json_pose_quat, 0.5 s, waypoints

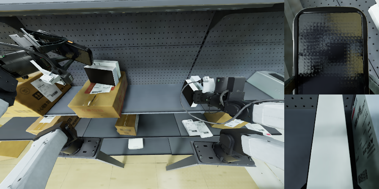R 277 -291 75, 84 6 -55, 7 -100 0, 26. L 216 279 337, 84 -54 4, 29 40 -87, 71. Camera -79 3 417, 71 4 -70, 4 -100 -2
{"right": {"position": [0.277, -0.291, 0.075], "rotation": [0.016, -0.879, -0.032, -0.476], "gripper": 0.026}, "left": {"position": [0.216, 0.279, 0.337], "rotation": [0.498, -0.167, 0.674, -0.520], "gripper": 0.071}}

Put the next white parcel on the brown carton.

{"right": {"position": [0.272, -0.249, 0.118], "rotation": [-0.020, -0.832, -0.179, -0.524], "gripper": 0.011}, "left": {"rotation": [0.497, -0.167, 0.674, -0.520], "gripper": 0.050}}
